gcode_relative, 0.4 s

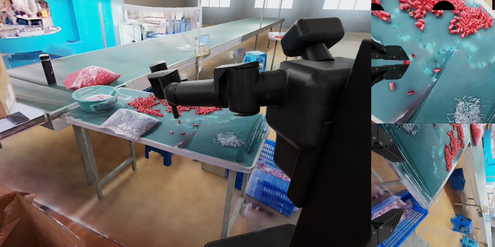R 364 -222 105, 78 15 -61, 18 -98 -1, 108. L 583 311 66, 0 -24 -97, -100 -1 0, 10. Camera -545 532 635, 85 -21 -47, -23 -97 1

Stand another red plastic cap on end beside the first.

T2 G91 G1 X7.0 Y6.5 Z-0.2 A-9.5 B-0.2 C14.0 S0.0
